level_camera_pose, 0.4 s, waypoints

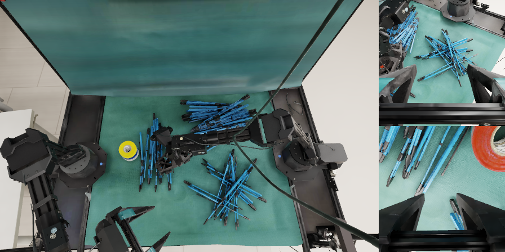R -61 901 243, -10 99 -12, 82 15 56, 39. L -78 615 25, 74 43 51, 58 -1 -82, 70. Camera 980, 0 90 43, 100 0 0
R485725311490599488582515556039 L481654256574543551558499418070

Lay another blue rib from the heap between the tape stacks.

R495723306494598483559517579039 L481654256574544551558499418070
